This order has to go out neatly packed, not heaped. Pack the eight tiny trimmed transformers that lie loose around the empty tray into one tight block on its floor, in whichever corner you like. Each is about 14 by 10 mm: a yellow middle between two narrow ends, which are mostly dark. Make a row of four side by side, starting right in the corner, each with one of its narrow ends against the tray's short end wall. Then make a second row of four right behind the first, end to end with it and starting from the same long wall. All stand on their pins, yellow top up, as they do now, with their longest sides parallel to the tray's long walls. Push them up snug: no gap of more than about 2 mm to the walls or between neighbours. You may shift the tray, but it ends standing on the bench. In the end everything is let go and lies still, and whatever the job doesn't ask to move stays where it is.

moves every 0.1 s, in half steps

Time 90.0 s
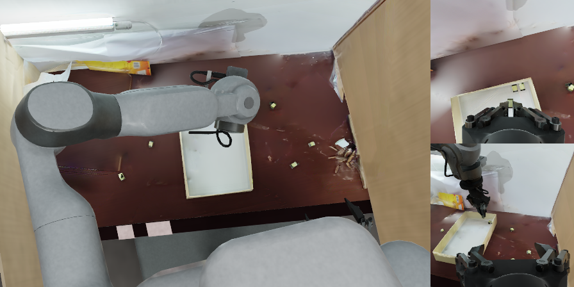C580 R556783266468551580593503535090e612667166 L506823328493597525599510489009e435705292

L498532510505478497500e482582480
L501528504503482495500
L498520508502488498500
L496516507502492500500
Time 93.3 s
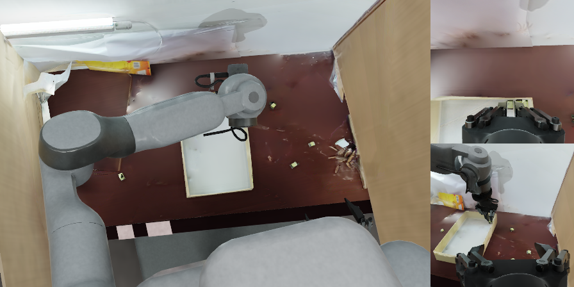C580 R556783266468551580593503535090e612667166 L509834335491596528599507508014e437730285

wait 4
L503484497
L504470493
L506458491496512501511
L505454489493526505511
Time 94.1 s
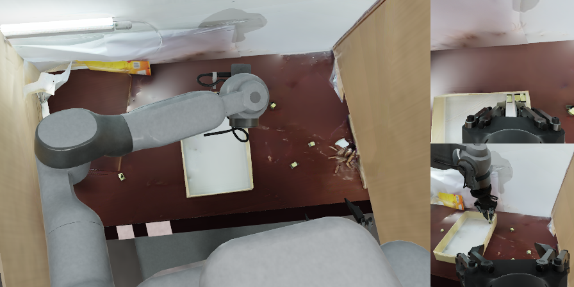C580 R556783266468551580593503535090e612667166 L510829333491596526600509501020e436727286

L503458495492532508507
L501468494490534508500
L495476493490536508500
L490478490492536507500
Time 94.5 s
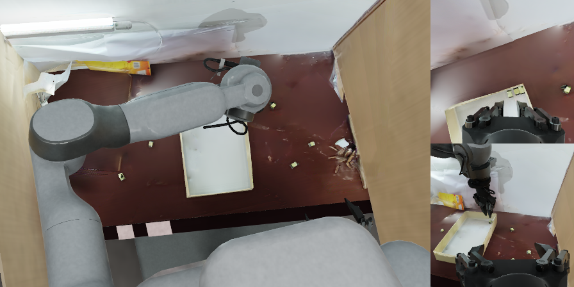C580 R556783266468551580593503535090e612667166 L509823331491597521596514475024e436720289

L483482484492536507500
L474484480492536507500e485440513
L468486477492536507500e490412518
L460486477494538507500
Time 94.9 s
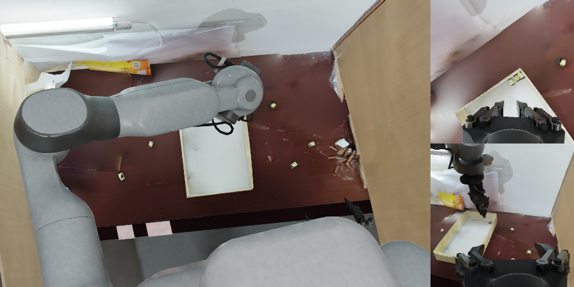C580 R556783266468551580593503535090e612667166 L505820326493598517585515449024e434707291

L455490472494538507500
L450490468494538507500
L448490468496538507500
L446492466494538507500
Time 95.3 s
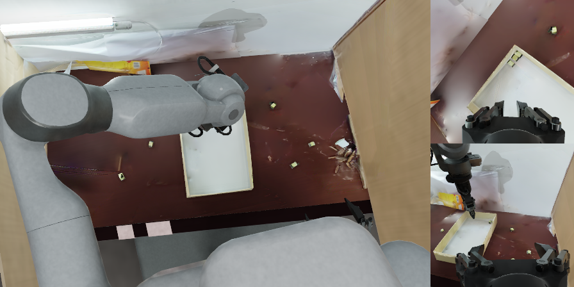C580 R556783266468551580593503535090e612667166 L496818319495599515567515427024e435687293

L447494462492538507500e509430496
L444494465494538507500
L447494464493538505500
L447496462491536504500e498452489
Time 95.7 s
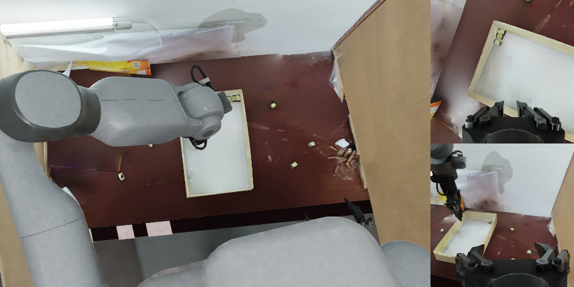C580 R556783266468551580593503535090e612667166 L486818312496599512543513410024e434676291

L446496468491534504500e508450492
L445496470491536504500
L445498472491536504500
L445498470491534504500
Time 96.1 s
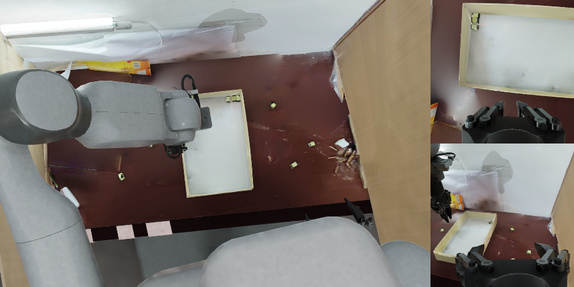C580 R556783266468551580593503535090e612667166 L475817306496600507516508402024e435668289

L447498472489534504500
L446500474489536502500
L445500478489536502500
L444500475487534501500e468494487
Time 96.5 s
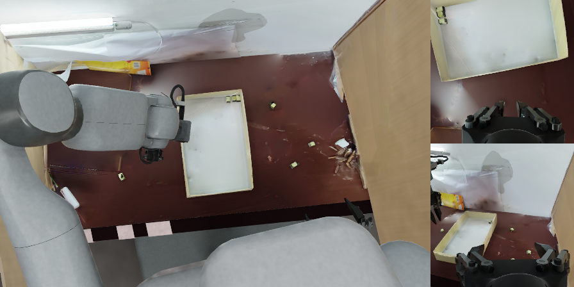C580 R556783266468551580593503535090e612667166 L465817301496600500488500401024e435663288

L447500480490534500500e454502484
L452502477488532497500
L452502475486534499500
L447502482488534499500e462504486
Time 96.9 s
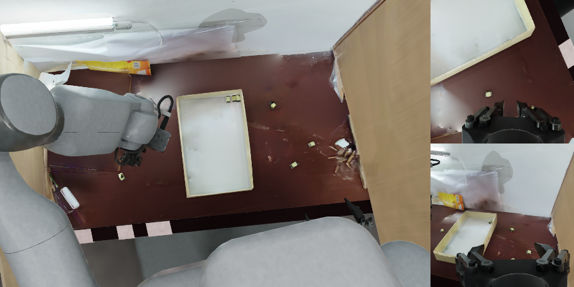C580 R556783266468551580593503535090e612667166 L457818296497600493466492406024e430663286

L450502487490534498500e449512483
L458506485489532495500
L462506486489534495500
L460508487491534496500e468512489
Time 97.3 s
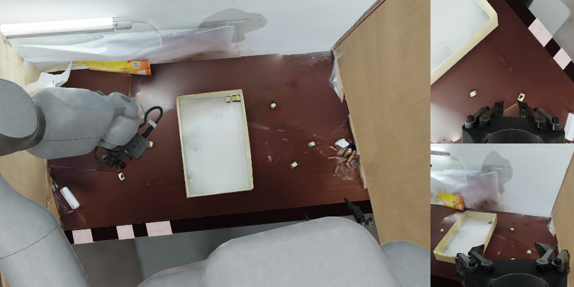C580 R556783266468551580593503535090e612667166 L448819293497599485441487420024e424664284

L463508490491534496500e462518488
L474512488489532494500
L485516495492534492500
L489520495492532492500e485526501
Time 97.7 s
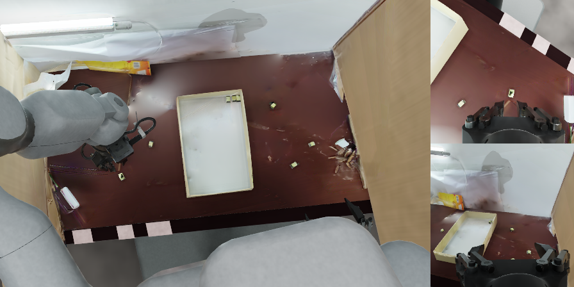C580 R556783266468551580593503535090e612667166 L442822290497598478420485443024e419667282

L494512499495518497500e479524495
L498510502498508498500
L502512502498510498500
L498514498498510498500
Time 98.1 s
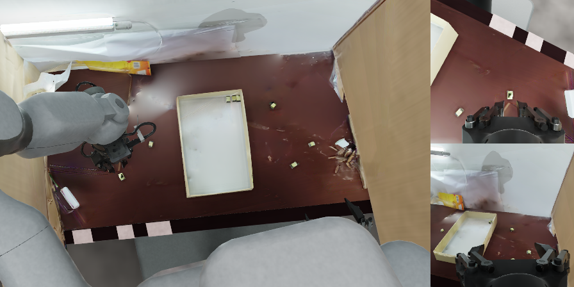C580 R556783266468551580593503535090e612667166 L442825290497597476414486451024e417671282

L498514500498510498500e482522496
L496514499498510498500e479526493
L500512500498508498500
L500506502
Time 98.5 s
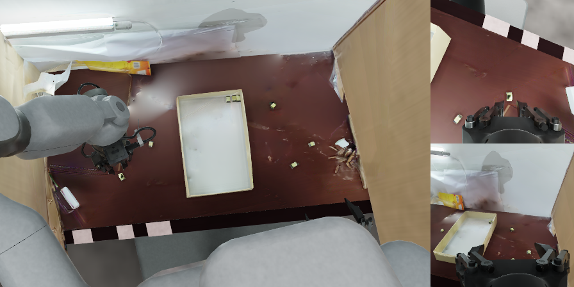C580 R556783266468551580593503535090e612667166 L442827289497597475411486457024e415675282

L499502504
L499500504
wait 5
L501512494500498500500
L502524490
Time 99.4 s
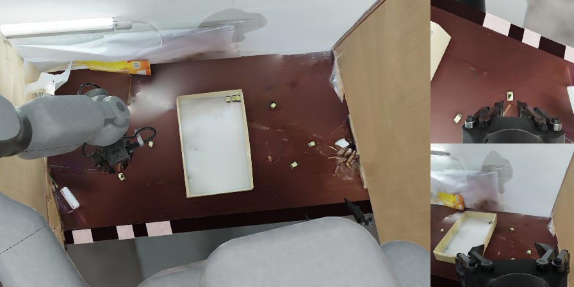C580 R556783266468551580593503535090e612667166 L442829289497597475411487457024e415676282

L503526486500496500500
L500520490e486524497
L498516491e485522495
L497514495
